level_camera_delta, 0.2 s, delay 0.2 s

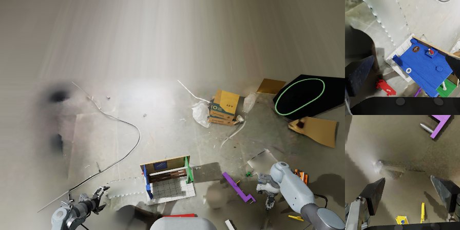R 517 1452 235, 1 93 -37, 36 34 87, 71. L -364 1310 259, 36 81 47, 25 -57 78, 101. Camera 1564, -1 87 50, 100 2 0

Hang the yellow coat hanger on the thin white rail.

R552506499494491488499 L500501500500500500501
